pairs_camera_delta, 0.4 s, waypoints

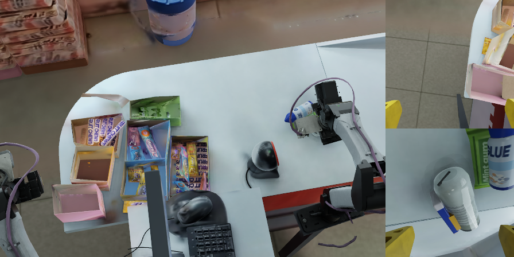R 422 -16 1534, 16 10 98, -26 -95 14, 78. L -461 150 1238, -17 -6 98, 95 -28 14, 94. Camera 1504, 0 -40 -92

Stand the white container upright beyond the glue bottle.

R: position x=+6 y=+2 z=+19 rotation rx=-1.6 ry=+2.6 rz=-18.4 grip=-1
